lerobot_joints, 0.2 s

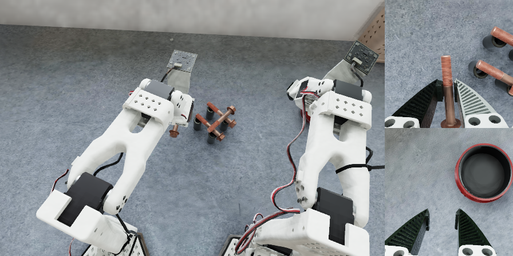R joints 18 6 -2 57 -106, 258 -214 93, 46 -17 -87, -58 -80 -15, 18. L joints 19 10 1 62 -78, 237 12 62, 28 -11 -95, -23 -97 5, 9. Camera 42 -2 451, 41 -1 -91, 3 -100 2
{"right_j1.pos": 18.2, "right_j2.pos": 5.8, "right_j3.pos": -2.3, "right_j4.pos": 57.4, "right_j5.pos": -106.1, "right_grip.pos": 16, "left_j1.pos": 19.3, "left_j2.pos": 9.7, "left_j3.pos": 1.0, "left_j4.pos": 61.6, "left_j5.pos": -78.2, "left_grip.pos": 8}

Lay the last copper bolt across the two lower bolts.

{"right_j1.pos": 24.9, "right_j2.pos": 8.1, "right_j3.pos": -2.5, "right_j4.pos": 50.6, "right_j5.pos": -98.8, "right_grip.pos": 16, "left_j1.pos": 23.0, "left_j2.pos": 15.8, "left_j3.pos": -10.6, "left_j4.pos": 65.9, "left_j5.pos": -85.3, "left_grip.pos": 0}
